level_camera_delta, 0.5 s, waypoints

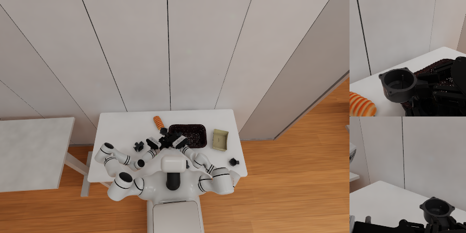R -49 1239 584, -61 35 71, 76 0 65, 20. L -46 1275 562, 53 47 71, 80 0 -59, 54. Camera 1444, 0 86 51, 100 0 0

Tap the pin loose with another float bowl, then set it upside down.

R518502488499500500480 L502500500500500500459
